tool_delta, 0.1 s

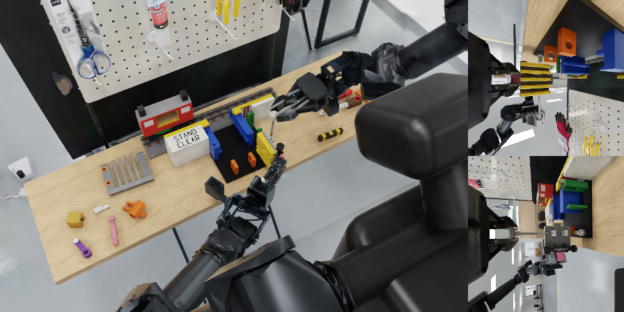R 110 774 658, -86 26 -44, 46 0 -89, 19. L 120 897 580, 53 0 85, 0 -100 0, 20. Camera 1080, 0 83 56, 100 0 0

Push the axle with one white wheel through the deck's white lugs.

R506500503500500500481 L500500500500500500480
